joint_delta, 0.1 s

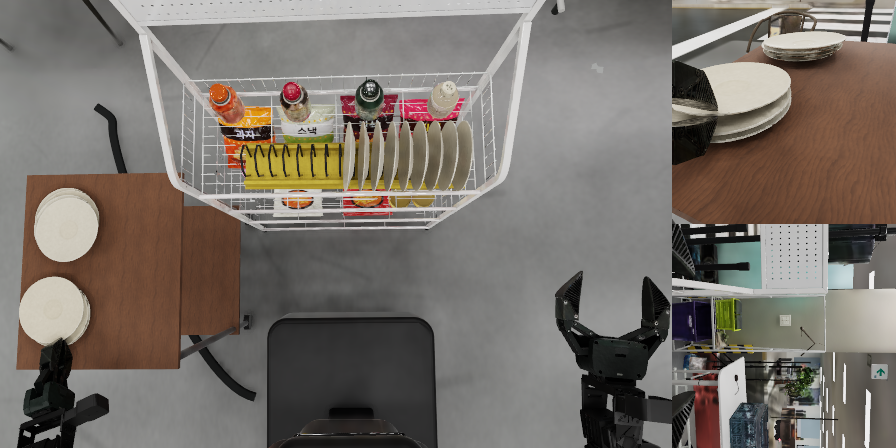R joints 85 -25 -43 -152 -48 -15 -10, 319 -410 365, 100 -10 -1, -10 -100 0, 94. L joints 80 42 35 -90 -25 -13 14, 150 663 32, 77 27 -58, -54 -21 -81, 4. Camera 313 -10 1097, 10 3 -99, -1 -100 -4

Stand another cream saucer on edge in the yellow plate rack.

L544481551455512498479496
